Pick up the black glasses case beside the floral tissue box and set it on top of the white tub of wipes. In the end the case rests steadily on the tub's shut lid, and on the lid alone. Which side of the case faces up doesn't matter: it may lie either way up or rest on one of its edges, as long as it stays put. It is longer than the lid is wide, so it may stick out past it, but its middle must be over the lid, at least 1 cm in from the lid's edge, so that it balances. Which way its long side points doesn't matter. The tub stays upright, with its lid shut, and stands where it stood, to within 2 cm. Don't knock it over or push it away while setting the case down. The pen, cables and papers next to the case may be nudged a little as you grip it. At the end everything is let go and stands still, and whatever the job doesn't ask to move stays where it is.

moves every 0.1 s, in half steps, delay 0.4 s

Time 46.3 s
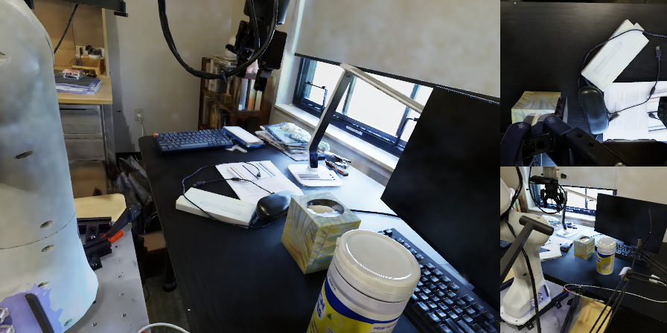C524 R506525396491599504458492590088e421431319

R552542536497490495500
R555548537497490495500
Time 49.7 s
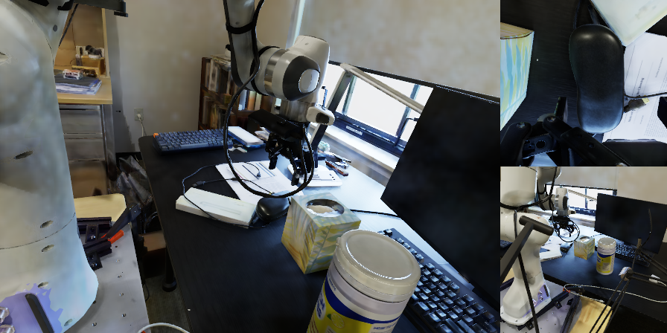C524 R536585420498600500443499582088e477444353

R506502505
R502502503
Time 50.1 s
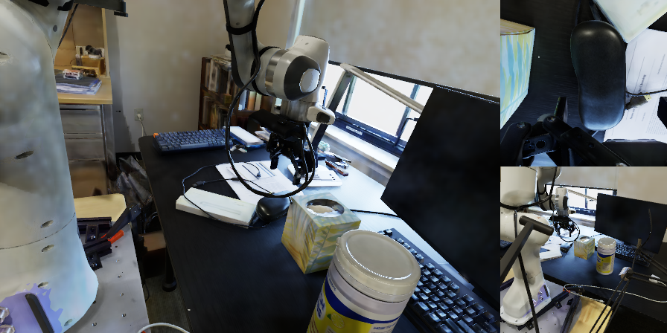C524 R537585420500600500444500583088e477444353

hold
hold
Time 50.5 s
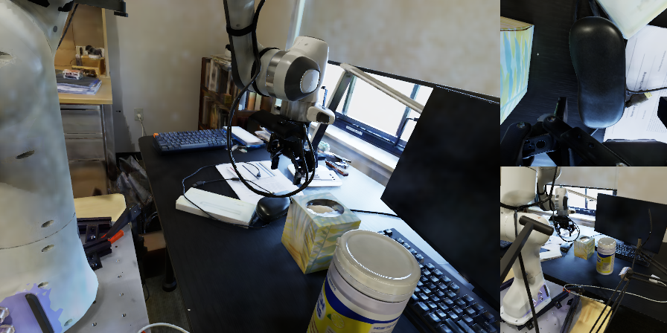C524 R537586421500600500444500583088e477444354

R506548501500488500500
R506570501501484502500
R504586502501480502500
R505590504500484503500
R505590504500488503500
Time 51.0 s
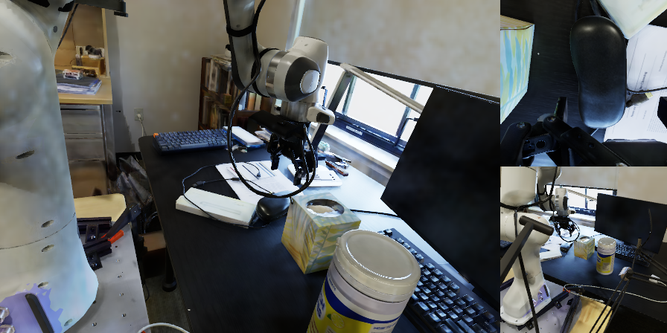C524 R538588421501600500442501582088e479445355

R506580505501492502500
R506574505501492502500
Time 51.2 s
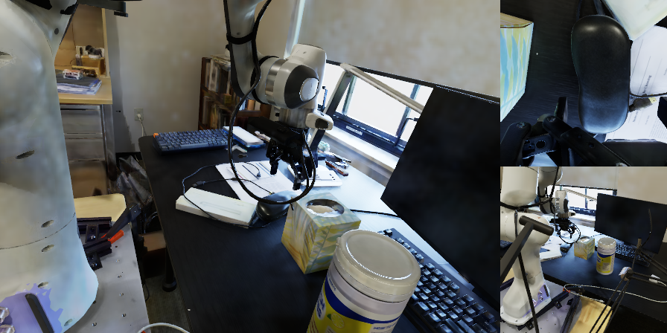C524 R538594420501600500440501580088e482448357

R505558504500494500500
R505544504
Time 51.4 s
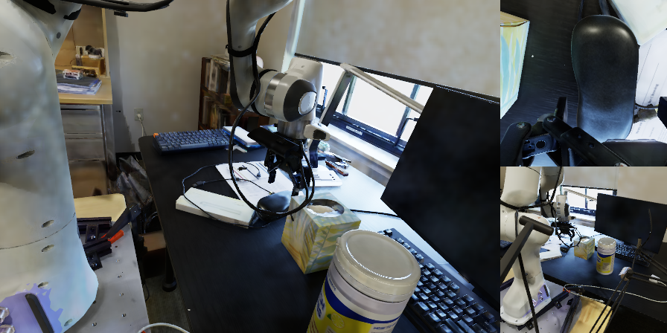C524 R538600420500600500439501579088e484451358

R504526502
R504514502
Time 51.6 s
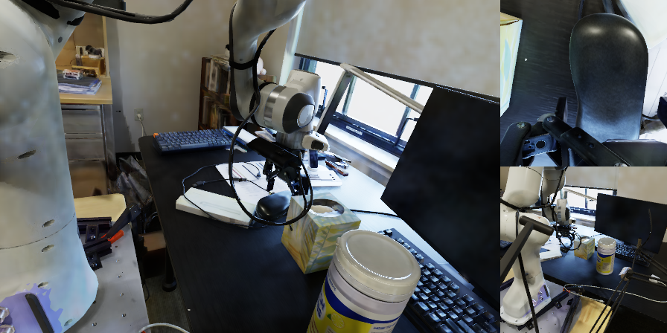C524 R538607421500600500438500578088e488456361

R503504500
hold
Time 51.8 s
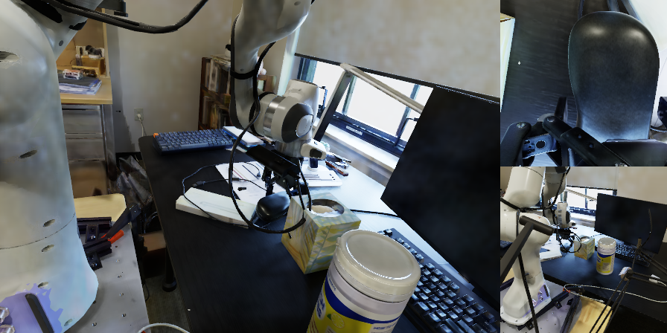C524 R538611421500600500437500578088e489458363

hold
hold
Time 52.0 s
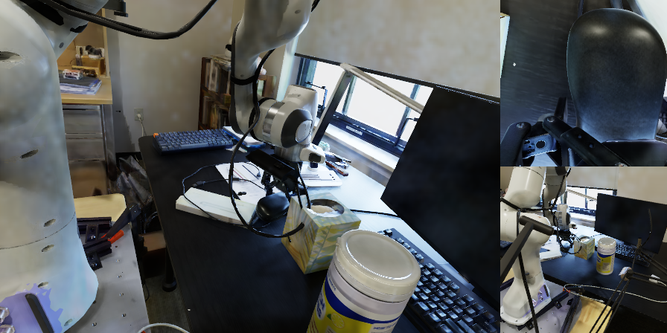C524 R538612421500600500437500578088e490459363

R502500499500498500460
R502500499500498500460
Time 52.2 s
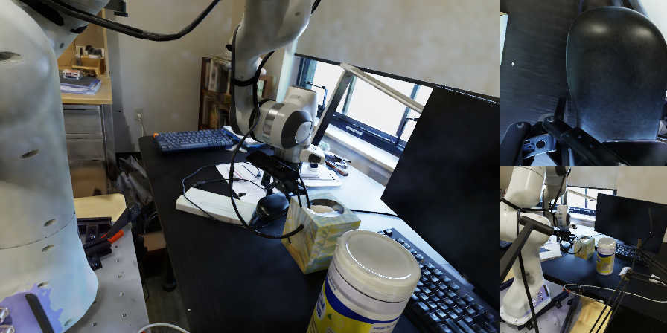C524 R538612421500600500437500578088e490459364

R500500500500498500460
R500500500500498500460
R499500498500498500460
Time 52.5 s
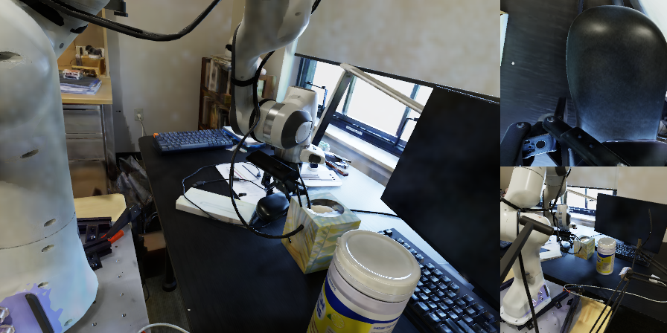C524 R538612421500600500437500578088e490459364

R499500498501498502460
hold
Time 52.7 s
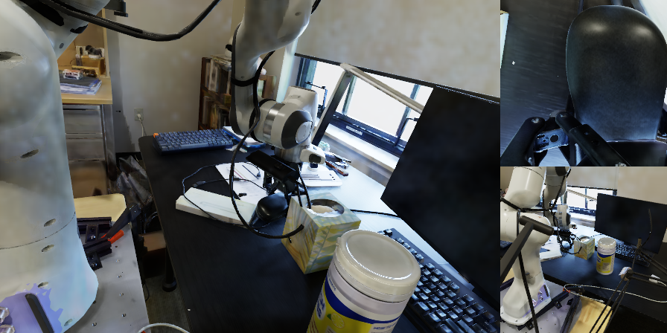C524 R538612421500600500437500578072e490459364

hold
hold
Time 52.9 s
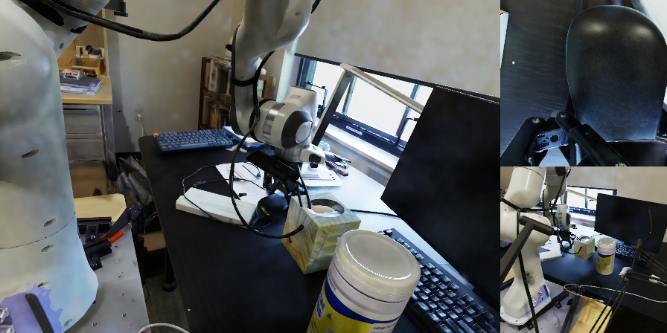C524 R538612421500600500437501578072e490459364

hold
R499482498
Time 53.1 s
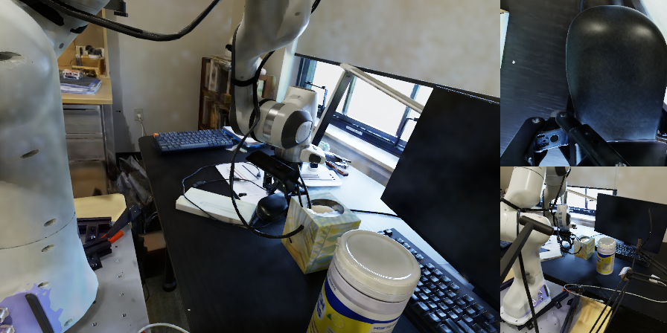C524 R538612421500600500436501577072e490459364

R499464498
R497428500
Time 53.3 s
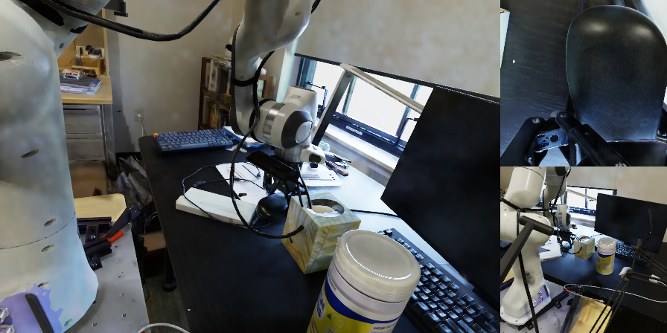C524 R538612421500600500436501577072e490459364

R497392500
R493354497
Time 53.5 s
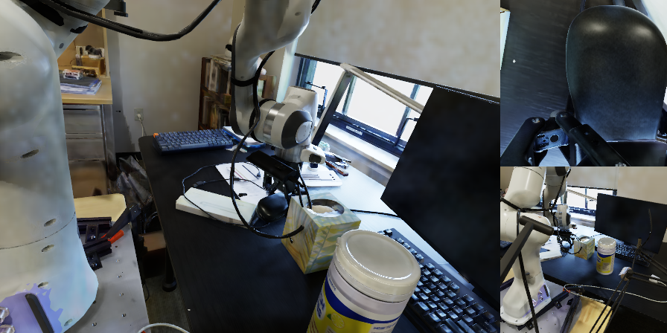C524 R539612421500600500436500577072e490459364

R488328494
R480316489
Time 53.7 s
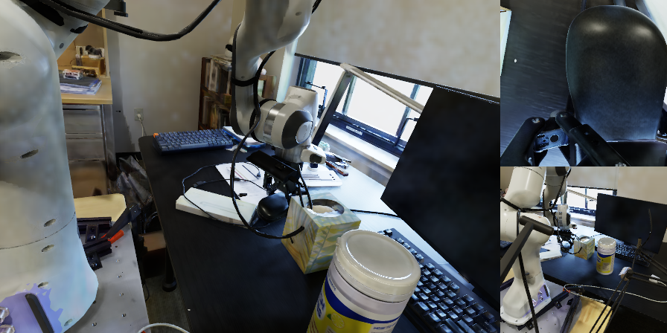C524 R539611421501600500436500577072e490458363

R474362484
R472368481
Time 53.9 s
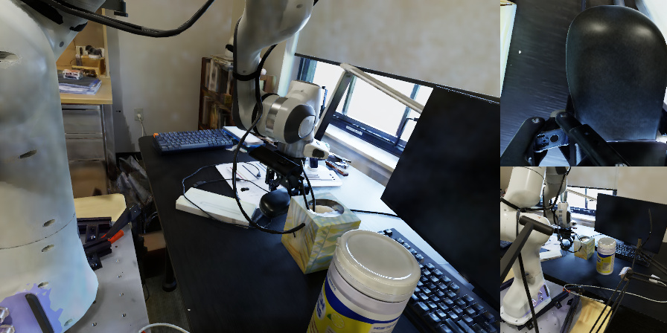C524 R541604422501600501436500577072e488455360

R473416482
R477448484
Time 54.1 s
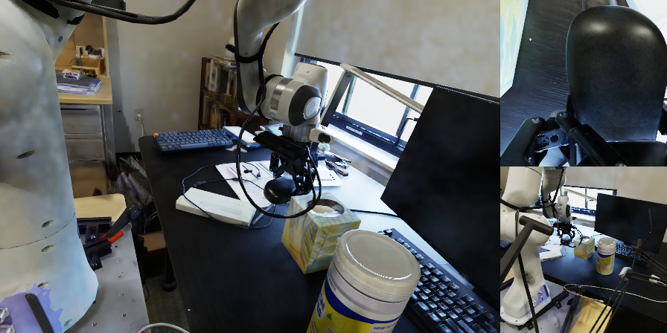C524 R542592423501600501436500577072e483449357

R479474488
R480488489
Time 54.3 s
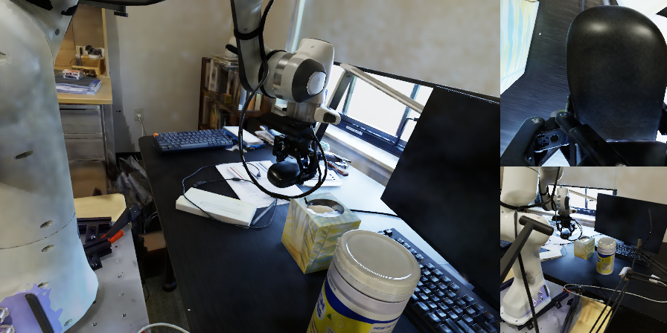C524 R541582423501600500436500577072e478445354

R480490492
R481488494
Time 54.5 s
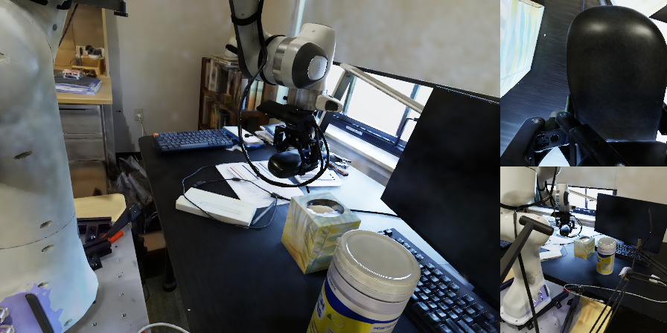C524 R541577422502600500436501577072e475442352

R487486495
R491484494
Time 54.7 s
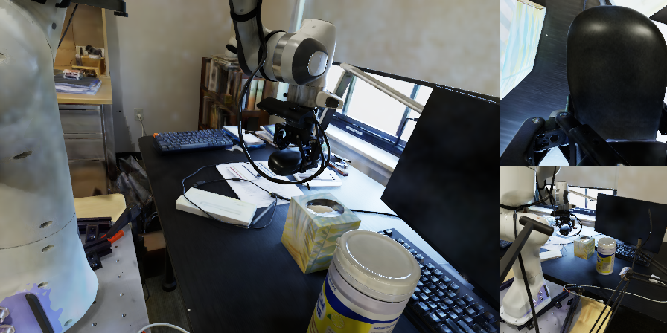C524 R541577422501600500436501577072e475442352

R494486495
R497490495
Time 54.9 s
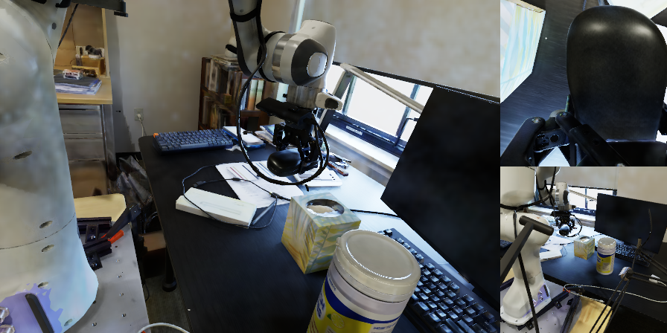C524 R539577422500600500436500577072e475442351

R499496498
hold
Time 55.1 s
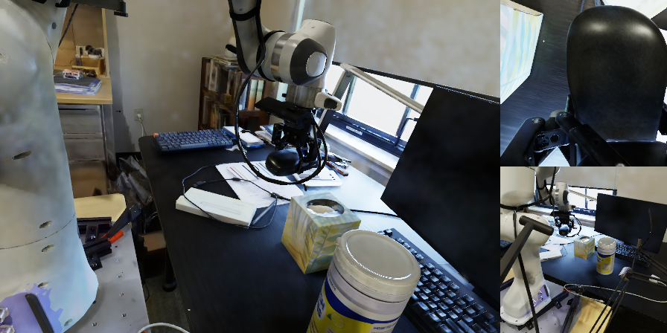C524 R539577421499600500436499577072e474441351

R501504502
R501506502
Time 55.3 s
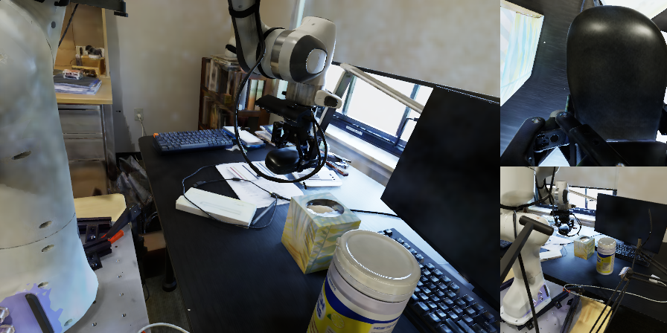C524 R538575421500600500436500577072e473441350

R502504503
R502504503
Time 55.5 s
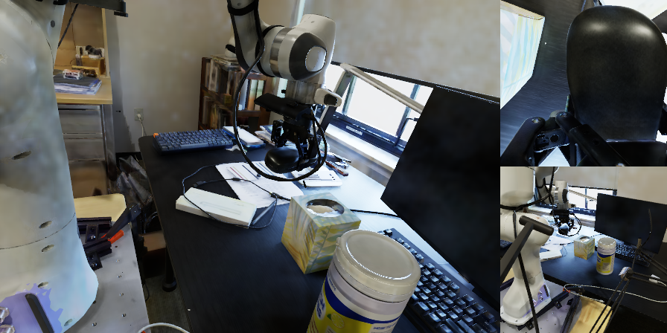C524 R538575421500600500436500577072e473440350

R502504503
R502504503
R502504503
R502504503
R502504503
R502504503
R502504503
R502504503
R502504503
R503502505
R503500505
R505500504
R505498504
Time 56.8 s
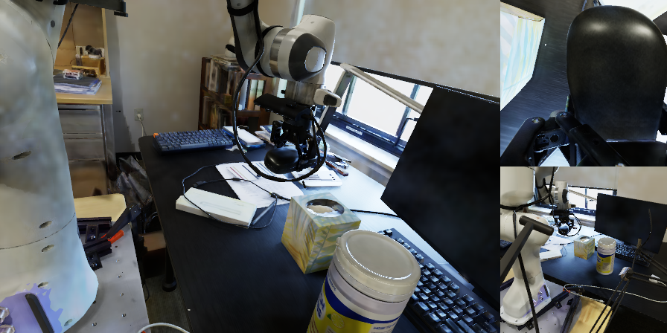C524 R538575420499600500436500577072e473440350

R502500503
hold
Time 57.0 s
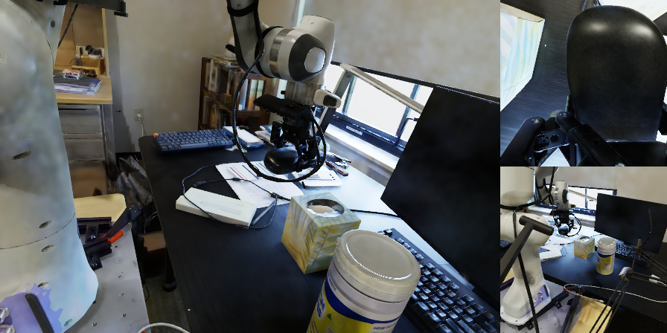C524 R538576421499600500436500577072e473441350

hold
hold
hold
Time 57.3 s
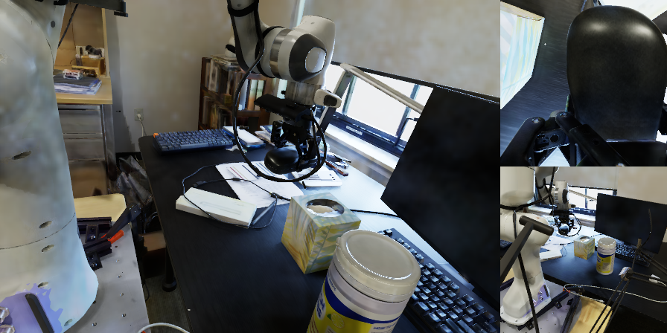C524 R538575421500600500436500577072e473441350

hold
R501468492
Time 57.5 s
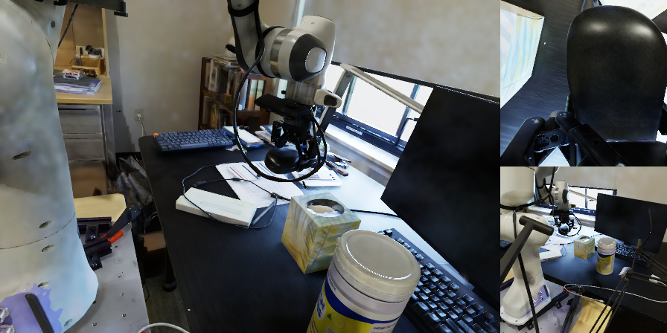C524 R539575421500600501436499577072e473441350

R503438483
R506406449
R506382415
R503386393
R499404384
R491426382
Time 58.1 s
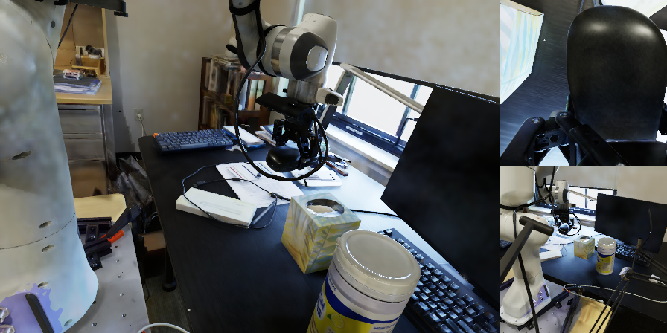C524 R540570420499600501436498577072e471439348

R481456411
R481468413
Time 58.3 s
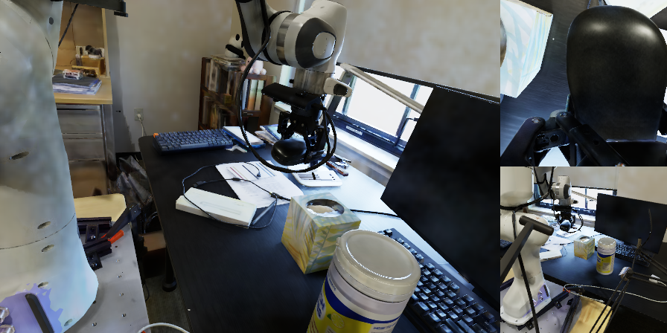C524 R543564416499600502436498577072e468437346

R483472409
R489468398
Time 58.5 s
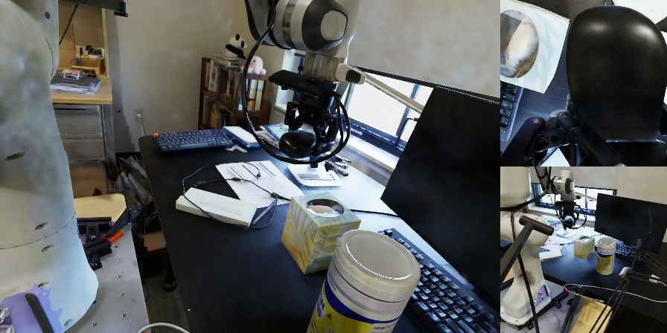C524 R544557408500600501436499577072e463434342

R488470413
R488470410
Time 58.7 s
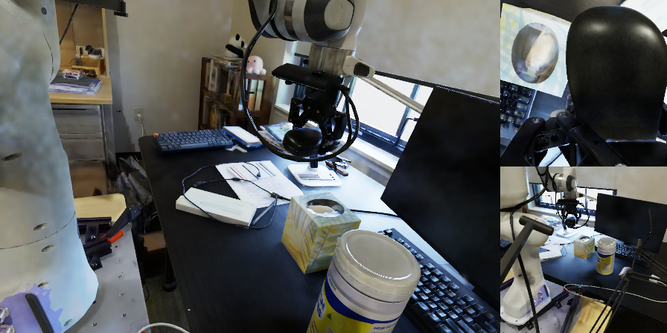C524 R544555403500600501436499577072e460433340

R486470407
R486472397
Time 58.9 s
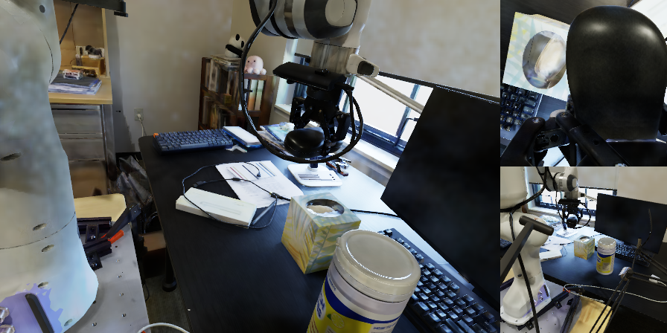C524 R545554398500600501436499577072e458432338

R483476417
R484476414
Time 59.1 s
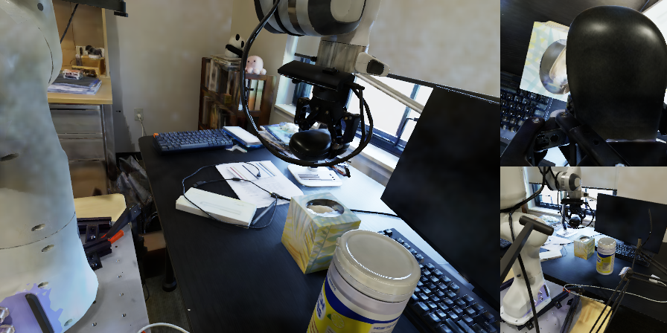C524 R546553392500600501436499577072e456431336

R484478411
R486478400
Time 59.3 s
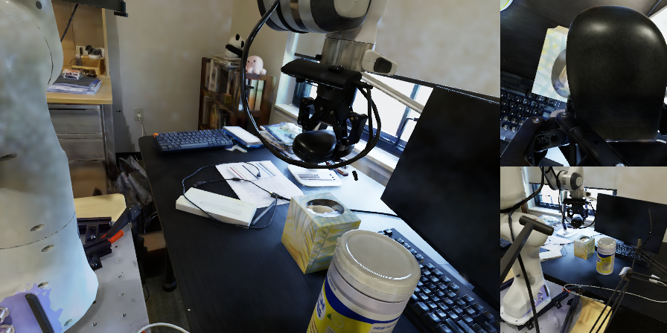C524 R547552386500600501436500577072e454431334

R483482419
R483482417
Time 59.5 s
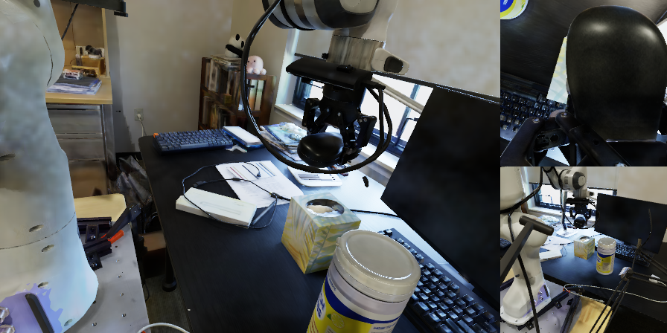C524 R548551380500600501436500577072e453430333

R484484414
R485486403
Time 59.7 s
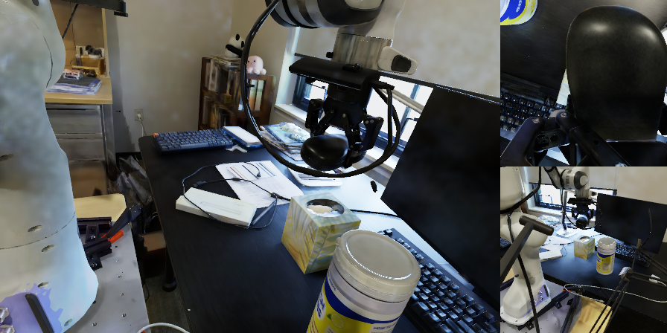C524 R549550375500600500436500577072e451430332

R483486419
R483488417
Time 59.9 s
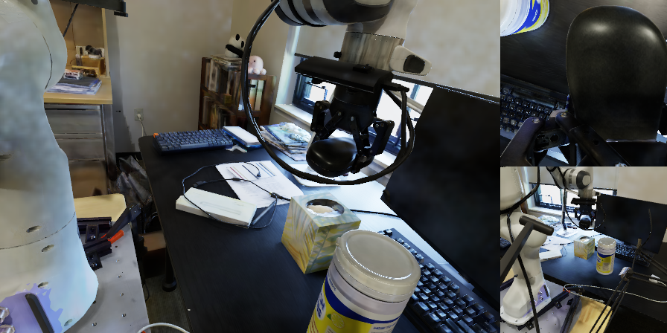C524 R550549368500600500436500577072e450430330

R484490414
R485492403
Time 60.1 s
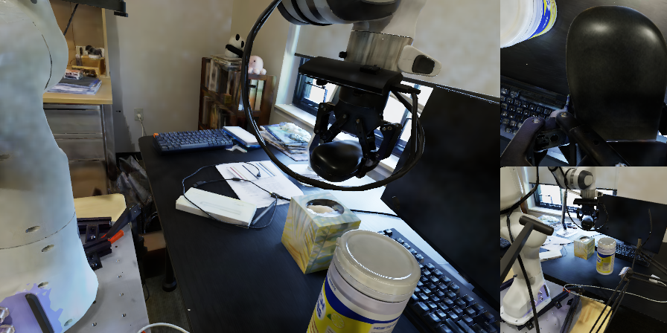C524 R551549361500600501436500577072e449429329

R484492421
R484496418
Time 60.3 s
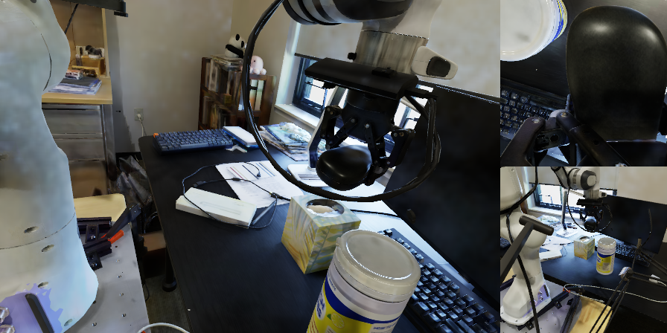C524 R552549357500600501436499577072e449429328

R486498417
R487500416
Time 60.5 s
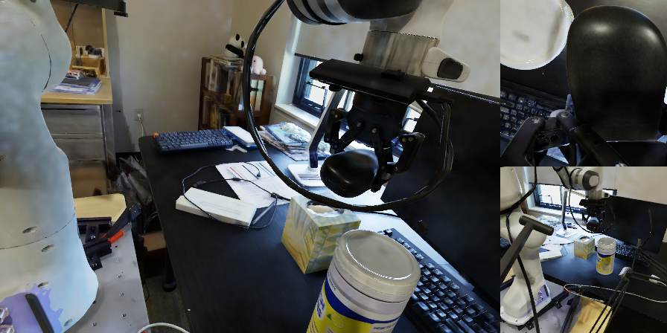C524 R552549352500600501436499577072e449429327

R489510408
R492520405
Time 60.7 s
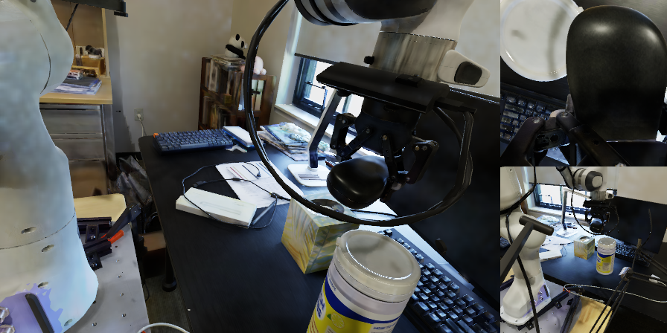C524 R553550346499600501437498577072e448429326

R493536420
R494548436
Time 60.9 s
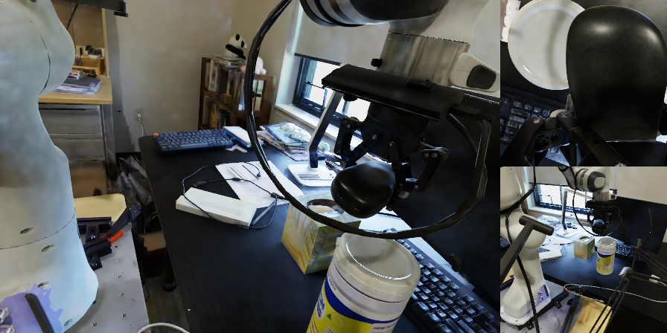C524 R553550339499600502437498577072e449429325

R493554459
R493554476
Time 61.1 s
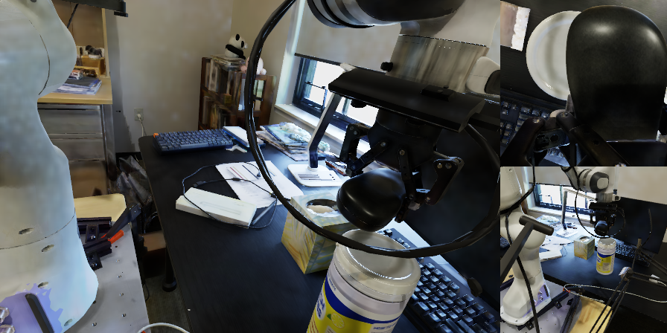C524 R554551333499600502437498578072e449429325

R492542486
R492532489
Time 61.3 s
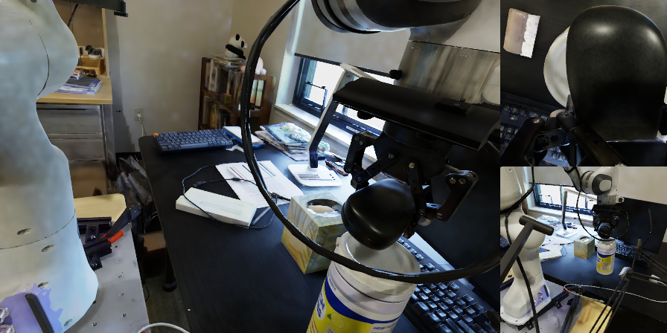C524 R554554328500600502437498578072e450429324

R492518489
R489512491
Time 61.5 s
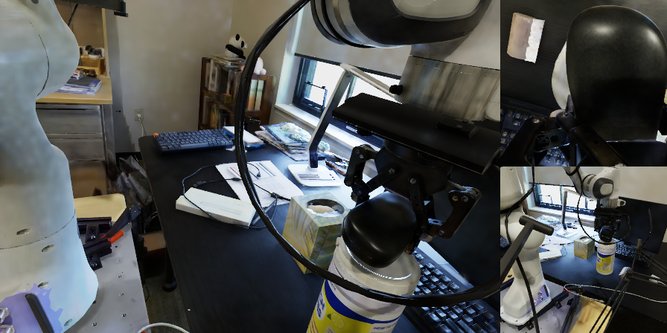C524 R554557327500600502437498578072e452430324

R489512491
R489512491
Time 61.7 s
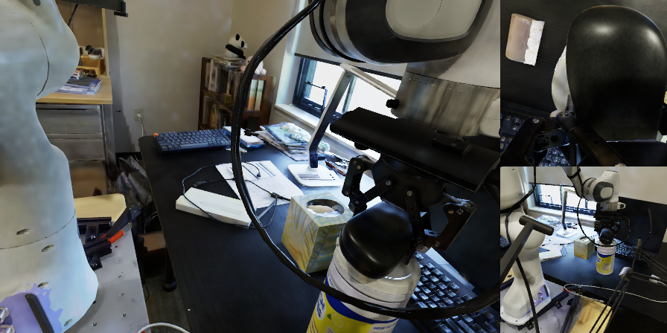C524 R554559327500600502437499578073e454430325

R489512491497498500516
R489512491497498500516
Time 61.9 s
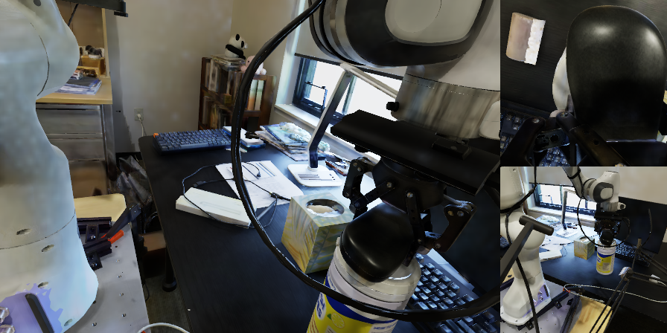C524 R554559327500600502437499578072e454430325

R488512489496498501516
R486512490496498501512
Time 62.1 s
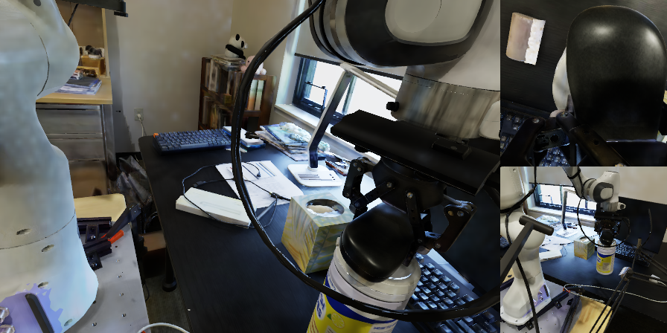C524 R554559327500600502437499578072e454430325

R491508491
R497502495
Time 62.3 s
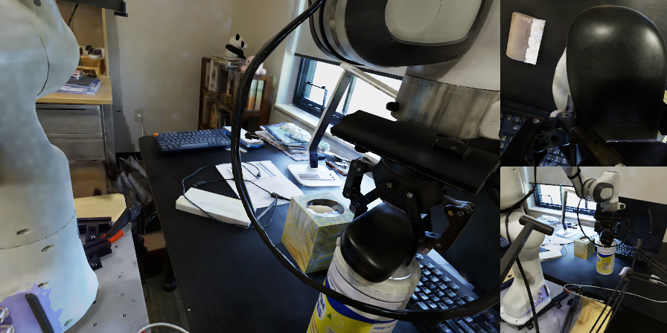C524 R554560327501600502437499577076e454430325

hold
R502496499
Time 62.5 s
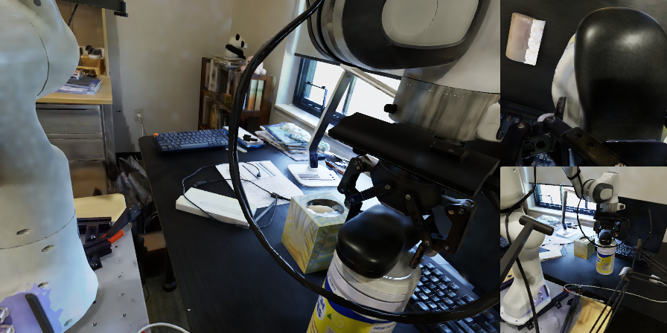C524 R553561327500600501436499577088e454430325

R500496500
R501496502
